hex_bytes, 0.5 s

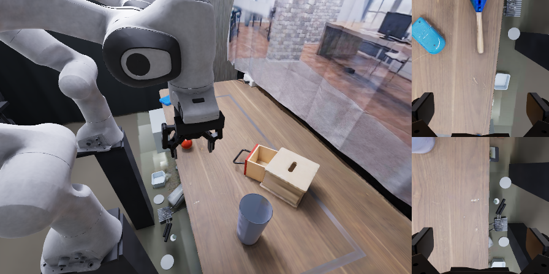R -34 357 348, -3 100 0, -96 -3 -28, 85. L -161 370 822, 0 100 1, -93 0 -37, 85. Camera 658, 0 66 75, 100 0 0

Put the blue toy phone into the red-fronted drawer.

8008008008008008000018C1621A828107F9582005
